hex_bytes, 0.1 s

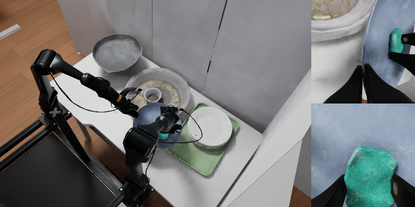R 28 1089 563, -15 96 22, 99 14 5, 56. L -99 1048 629, 60 78 -15, 67 -60 -43, 4. Camera 1198, 0 83 55, 100 0 0

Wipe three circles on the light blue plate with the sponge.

8897B87FF7F78007FE9838047FC800800800800FFF
